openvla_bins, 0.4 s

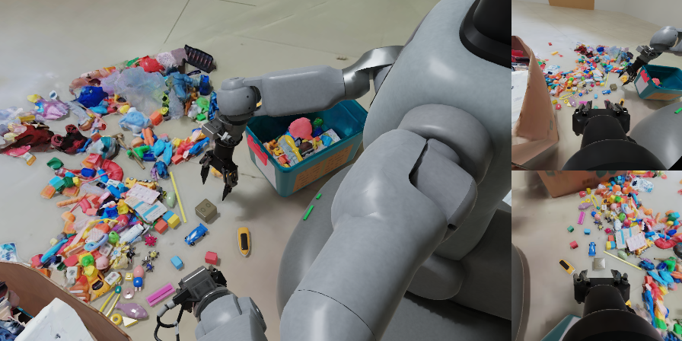R -114 52 1318, -24 75 61, -73 -56 40, 75. L -132 216 992, -33 -6 94, 81 -53 25, 37. Camera 1202, 0 -58 -82

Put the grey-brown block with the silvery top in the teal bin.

118 147 145 128 128 128 194 128 128 128 128 128 128 100
